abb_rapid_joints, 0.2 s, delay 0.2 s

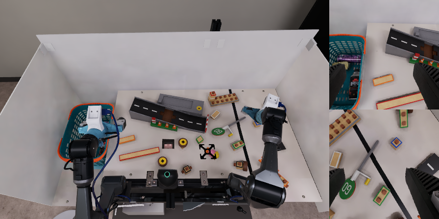R joints -20 64 -66 -3 64 12, 271 -390 234, 50 -22 -84, -49 -87 -6, 87. L joints 1 41 -68 -2 70 2, 205 290 325, 78 -1 -62, 1 -100 2, 94. Camera -196 35 1006, 56 2 -83, 0 -100 -2
T_ROB_R: MoveAbsJ [-20.1,63.9,-66.2,-2.7,63.8,12.3], vmax, fine, tool0;
T_ROB_R: g_MoveTo 86.8;
T_ROB_L: MoveAbsJ [0.8,41.3,-67.8,-1.5,69.7,1.6], vmax, fine, tool0;
T_ROB_L: g_MoveTo 94.0;

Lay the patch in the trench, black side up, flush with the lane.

T_ROB_R: MoveAbsJ [-27.0,72.1,-65.8,-4.8,60.0,19.2], vmax, fine, tool0;
T_ROB_R: g_MoveTo 86.0;
